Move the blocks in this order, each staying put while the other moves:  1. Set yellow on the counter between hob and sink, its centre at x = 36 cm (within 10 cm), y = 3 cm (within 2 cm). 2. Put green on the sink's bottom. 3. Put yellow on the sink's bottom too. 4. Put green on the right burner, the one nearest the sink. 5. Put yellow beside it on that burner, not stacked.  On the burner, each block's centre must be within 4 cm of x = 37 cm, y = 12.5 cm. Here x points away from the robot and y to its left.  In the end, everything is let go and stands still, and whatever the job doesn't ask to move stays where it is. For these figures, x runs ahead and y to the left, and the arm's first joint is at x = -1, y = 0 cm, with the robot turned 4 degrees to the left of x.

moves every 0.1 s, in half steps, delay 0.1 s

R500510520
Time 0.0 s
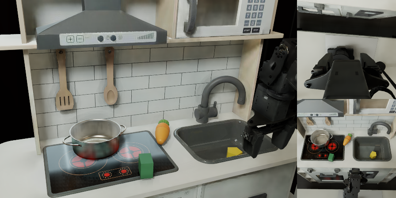C522 R554563353498599512410504457051

R501522544497500497500
R503540578493502498500
R504558605490504498500
R505566615486506497500
R505568617486504497500
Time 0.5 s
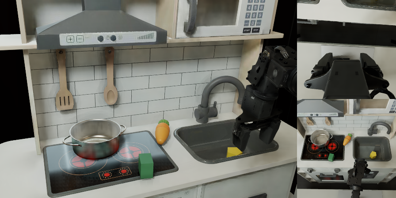C522 R554570369498599510409503459051

R504570619489504497500
R505568620489504497500
R504570616487502498500
R504570616489502500500
R503560589490500498500
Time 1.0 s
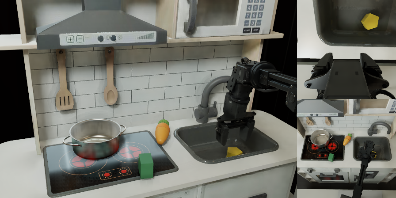C522 R555584398499600503407500463051

R503548567492500497500
R501528535
R500514514
R500506506
R500506503
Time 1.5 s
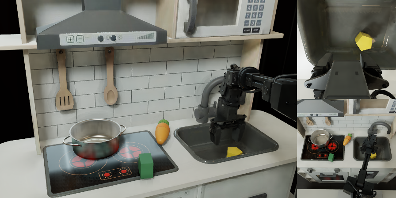C522 R555591408499600499407499464051

R500504503
R499504504
R500504503
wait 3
R518510513
R538520525
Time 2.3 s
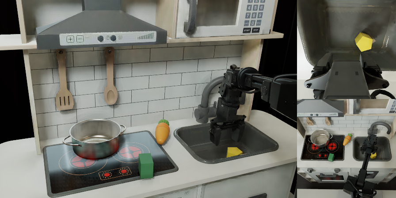C522 R555592409499600499407499463051

R548540526
R549558522
R531562509
R513562496
R502546493
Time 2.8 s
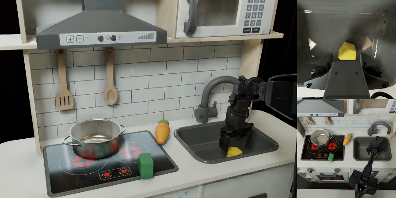C522 R563602415499600502407500463051

R502534493
R501518496499500501460
R500508494499500501460
R500504494499500499463
R503504494499500499464
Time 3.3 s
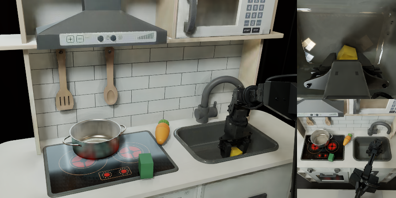C522 R563607415499600501407500463037

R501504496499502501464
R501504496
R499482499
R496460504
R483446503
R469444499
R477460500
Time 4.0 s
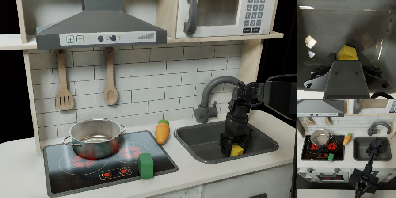C522 R563603414499600498407499463037

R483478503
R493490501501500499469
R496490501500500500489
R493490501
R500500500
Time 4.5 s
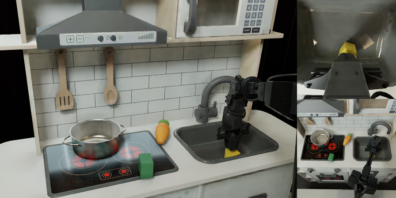C522 R561600414499600499407499462000

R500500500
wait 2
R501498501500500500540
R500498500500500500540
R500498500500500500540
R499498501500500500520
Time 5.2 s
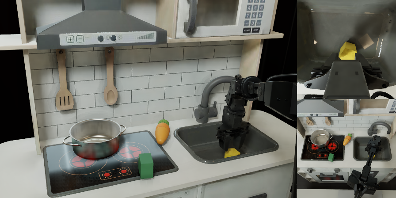C522 R561600414499600499407499462037

R500498500500500500507
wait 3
R507514499501496499500
R514532495503492500500
R510538493
R504540493
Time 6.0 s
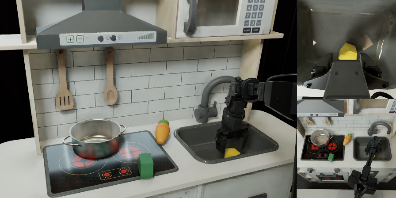C522 R561602414499600500408500460051

R506532497
R506526497
R504520496497500500460
R506514497497500500460
R504508499500500500463
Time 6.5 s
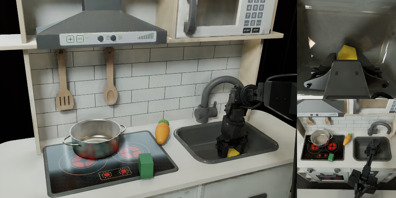C522 R561606414499600501408500460037

R506508497499500499464
R507510499499500499464
R504510499
R501486501
R497462506
R483448505
R470442501
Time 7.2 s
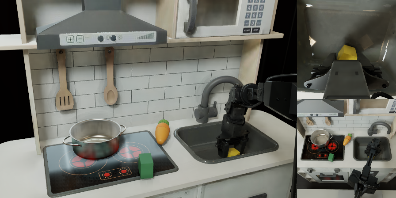C522 R561604413499600499408499460037

R477462500
R486478503
R493488501
R494488500
R494490500
R494490500
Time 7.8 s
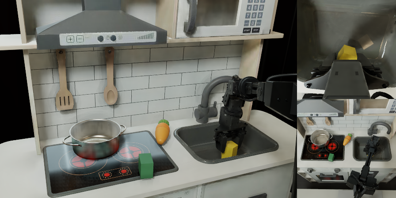C522 R559600413499600499409499459037

R496490501
R497494503
hold
hold
hold
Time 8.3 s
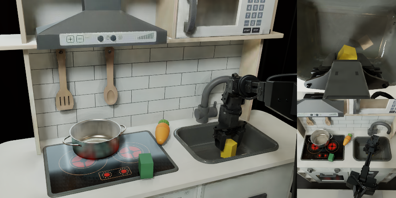C522 R558598413499600500409499459037

hold
R482486493
R466474488
R431458475
R403450466
R386448460503494500490
R380450457503492500490
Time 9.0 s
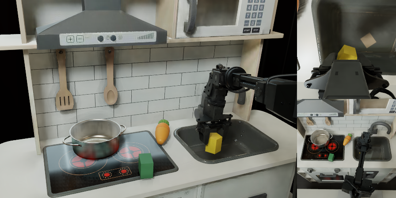C522 R544590408500600498407499462037

R400476463501492501490
R423500469501492501490
R458528479
R486546488
R499544496
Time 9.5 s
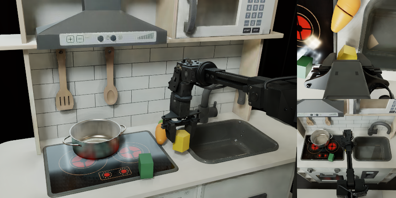C522 R525587401499600500409499458037

R501534499
R500520500500502500515
R501512499500502500515
R500508500500500500512
R500508500
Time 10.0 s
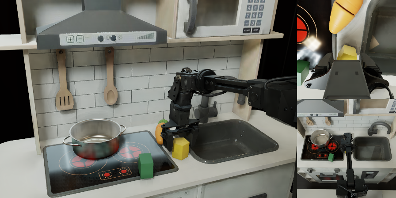C522 R525591400499600500409499459050

R501508501
R500506500
R501506501
hold
hold
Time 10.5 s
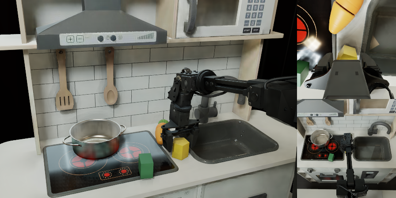C522 R525592400499600500409499459050

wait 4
R499480501
R497464503
R497444503
R494430500
R471446475501512501500
R451464453501524501500
R433478434501526501500
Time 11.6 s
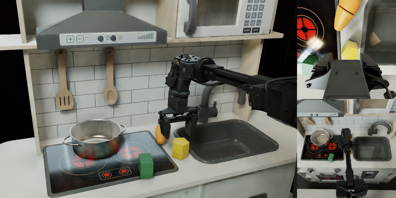C522 R522582399499600499406499467050

R423490424500526500500
R443502438500516500500
R465510458500506500500
R488504479
R496496493
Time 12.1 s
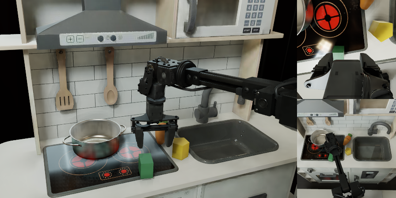C522 R509582386500600498401500484050

R499494499
R499494499
R499494499
R500494497
R500496500
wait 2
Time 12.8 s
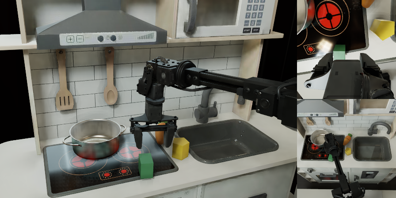C522 R509582385500600499401500484050

hold
R489500488
R479498478
R481520477
R488542479
R496548487
R499544493
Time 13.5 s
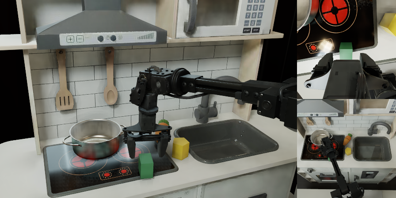C522 R506586381499600500401499485050

R500534500
R501526499
R500516500499500499460
R501510499499500499460
R500506500499500499464
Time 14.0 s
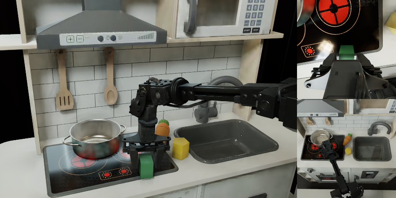C522 R505591381499600500401499485031

R500506500499500499475
R501506499499500499475
R501506499499500499475
R501482504
R501458507
R511450514
R522446523
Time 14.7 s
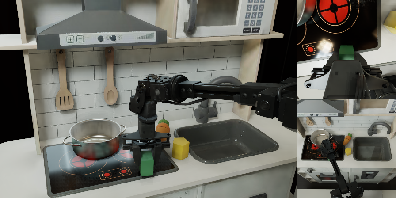C522 R505588381500600499401500485026

R518466516
R511484512
R506490506
R506490503
R506490503
R504490504
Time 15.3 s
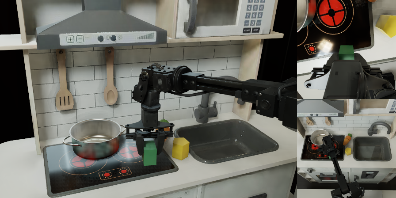C522 R507584383500600499401500486026

R504492504
R503496503
hold
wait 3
R500478500
R500460500
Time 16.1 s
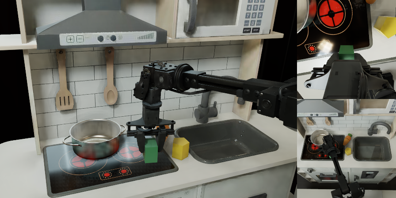C522 R508582383500600499401500486026

R518464513
R538476528
R573496549
R597510565
R611518571500508500490
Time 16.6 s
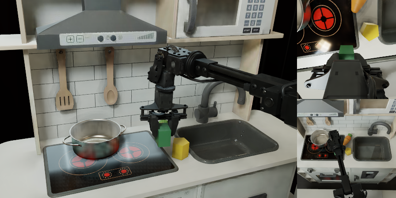C522 R517576390499600499402499482026

R613522571500508500490
R612526573500508500490
R611528574499508499490
R611532574497506500490
R610530577
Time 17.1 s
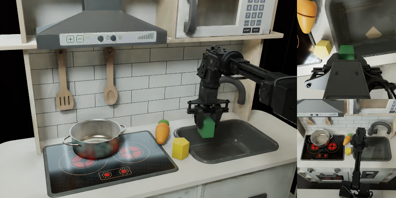C522 R543580406499600499402499482026

R602556571500508500490
R592578561499506499490
R564600538
R539612520
R515592505
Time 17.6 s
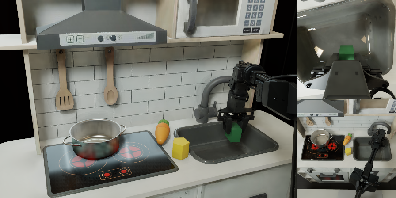C522 R564594421500600503401500485026

R504574496
R501548496
R500536497
R500524497499500501515
R500516497499500501515
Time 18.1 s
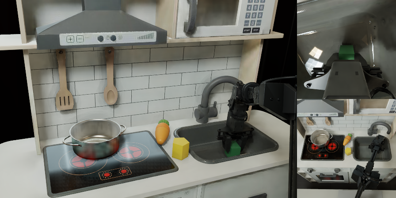C522 R565606422500600501401500485026

R501510499499502501512
R500510497
R499510499
R499510499
R499508499
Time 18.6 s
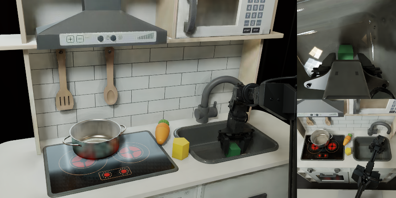C522 R565607422500600501401500485039

R499506499
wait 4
R500480503
R501456510
R496434507500498500512
R493414507503498500512
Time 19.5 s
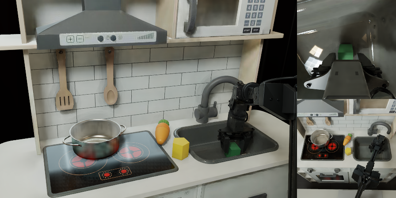C522 R565605422499600499401499486042

R462420484503492500506
R427428465504484499500
R399438450503480500500
R382448441500476500500
R381452437500474500500
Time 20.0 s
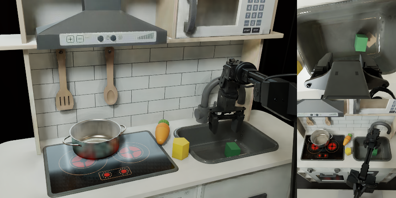C522 R553589416499600501403500476050

R381452434503474500500
R394460439503478500500
R406468443500480500500
R440492461499486499500
R468512475499490499500
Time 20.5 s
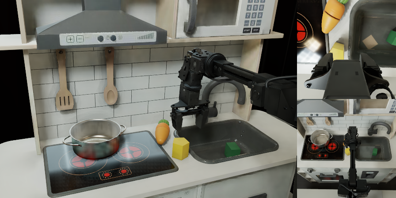C522 R529581404499600501408499460050

R487510487
R494498494
R494496497
R496496496
R496496496
R494494497
R496494499
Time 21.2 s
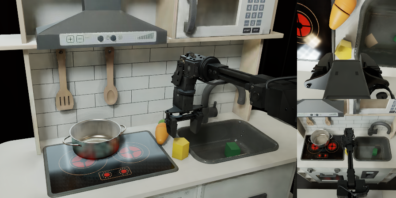C522 R527583401500600499409499458050

R497498497
hold
hold
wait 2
R497514497
R493532493
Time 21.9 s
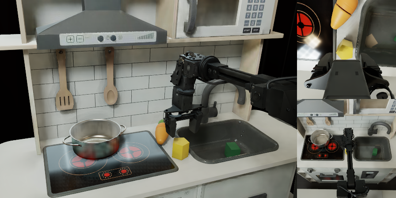C522 R526583401500600499409499458050

R493542493
R497548497
R500538500
R501528499
R500518500500500500460
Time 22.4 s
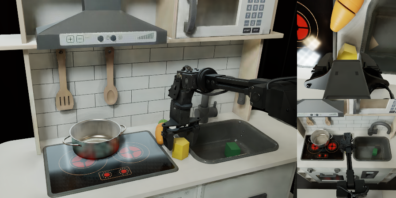C522 R525591400499600501409499458050

R501510499499500499460
R501504501499502499464
R501504501499502499464
R501504501499500499464
R500484503
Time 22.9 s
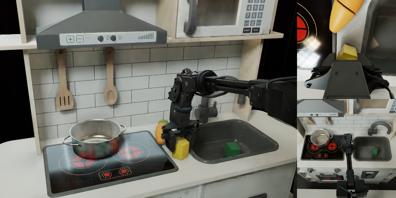C522 R525592400499600501409499458037

R497462506
R512464516
R526470527
R521484516
R515494510
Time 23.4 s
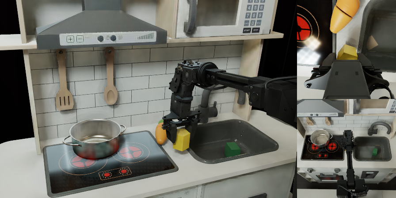C522 R526586402499600501409499458037

R508498503
R506498503
R506498503
R506496503
R506498503
R504500501
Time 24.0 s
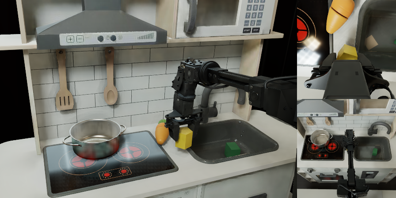C522 R527586402499600501409499459037

hold
hold
hold
R515500516
R531500529
R557504550
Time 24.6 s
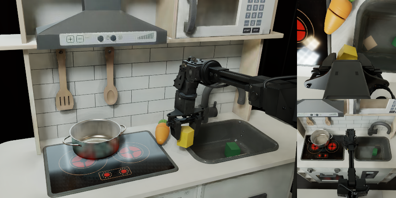C522 R529586404499600501409500458037

R578506566
R581532564
R576556552499506501490
R550580529
R528590517
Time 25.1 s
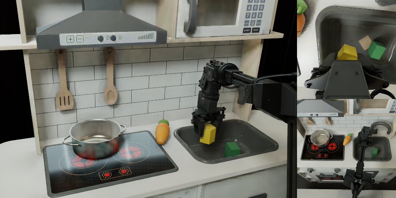C522 R546592418500600500409500458037

R510574504
R501560496
R499540496
R499528496
R499516499499500501515
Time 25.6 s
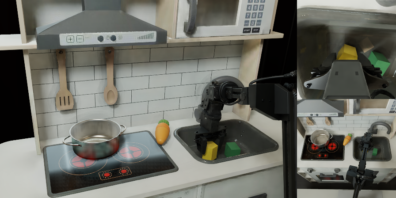C522 R548606419500600501409500459037

R499508499499500501515
R499504499500500500512
R499506499
R499504499
R499504499
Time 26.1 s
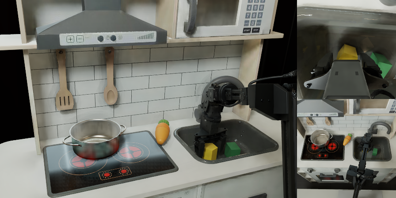C522 R548607419500600500409500458050

R496502499
R499504499
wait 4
R500478506
R498456510
R500430508
R503410509501502501500
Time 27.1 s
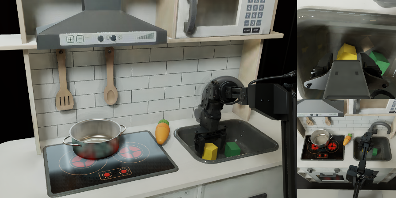C522 R548604420500600499409499458050

R535428510504518501500
R566448511506532500500
R588484507500540500500
R595510506500544500500
R561542500500528500500
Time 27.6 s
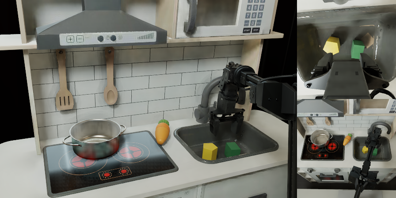C522 R560593422500600500403500476050

R526566492500512500500
R506566492
R500554494
R500538497
R497526497
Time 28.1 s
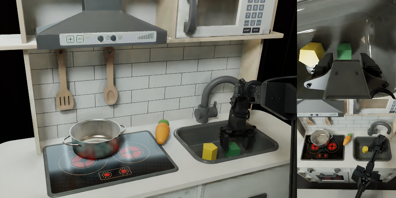C522 R566605422500600501401500485050

R499514499500500500460
R499504499500500500460
R499500499500500500464
R499500501500500500475
R499500501500502500475
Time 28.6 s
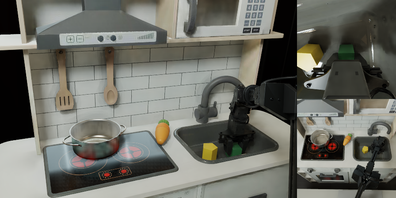C522 R566608421500600501401500485026

R499500499500502500475
R497484503
R500468506
R497444506500500500490
R491422506
R482432501503496500490
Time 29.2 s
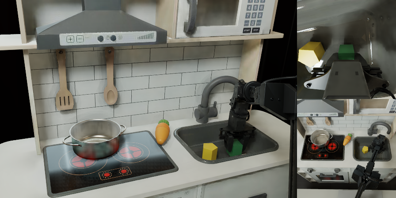C522 R566603421500600498401499485026

R475448494504494499490
R480472494
R487482498
R496488499
R499490499
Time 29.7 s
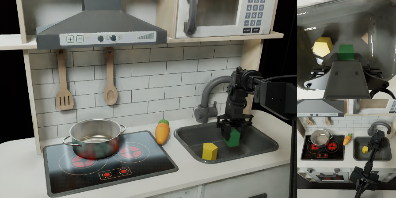C522 R563596421500600499402500483026

R499490501
R497490500
R497492500
R500494500
hold
hold
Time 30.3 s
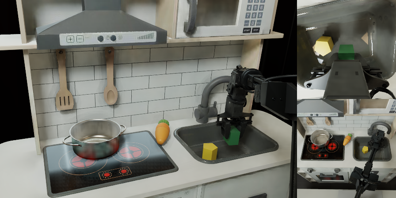C522 R563595421500600500401500483026

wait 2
R493488493500496500490
R485472487501494501490
R452472465501482501490
R422476442500472500490
R398482432500464500490
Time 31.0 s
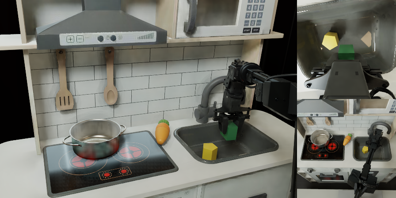C522 R557589417500600501403500477026

R384484434501460501490
R379488439501460501490
R376490444500458500490
R372492451500458500490
R369492457500460500490
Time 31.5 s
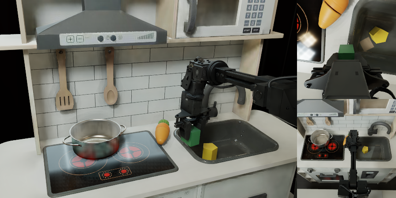C522 R529586402499600501415500447026

R369494465497460500490
R369496477497460500490
R397516483496470499490
R422530486497478497490
R462544489497488497490
